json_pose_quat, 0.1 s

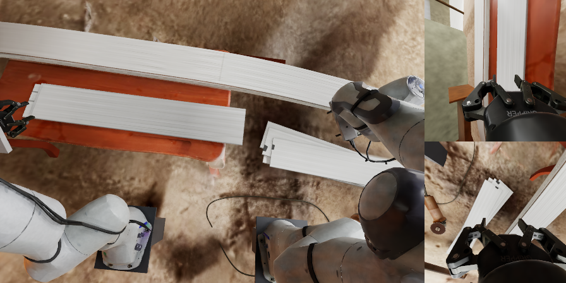R 442 -467 116, 8 11 -99, 93 36 11, 88. L 395 711 140, 74 -31 -60, -62 3 -78, 55. Camera 90 -23 948, 28 2 -96, 8 -100 0
{"right": {"position": [0.442, -0.467, 0.116], "rotation": [0.002, 0.564, 0.823, 0.065], "gripper": 0.088}, "left": {"position": [0.395, 0.711, 0.140], "rotation": [0.209, -0.572, 0.687, -0.397], "gripper": 0.055}}

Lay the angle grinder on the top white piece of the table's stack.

{"right": {"position": [0.389, -0.559, 0.107], "rotation": [0.007, 0.513, 0.858, 0.041]}}
